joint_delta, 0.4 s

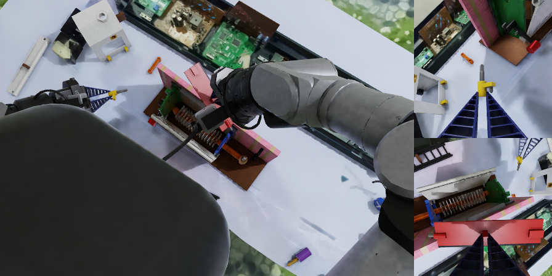R joints -108 -36 119 -91 44 -25 -26, 346 38 226, -14 44 -89, 35 86 37, 8. L joints -19 65 -100 -81 -94 55 -42, 240 312 70, 75 -40 -52, -63 -67 -40, 13. Camera 145 -71 989, 15 10 -98, 54 -84 0

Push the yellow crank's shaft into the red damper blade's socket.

R472660504512758451713492 L473430515665307568567487
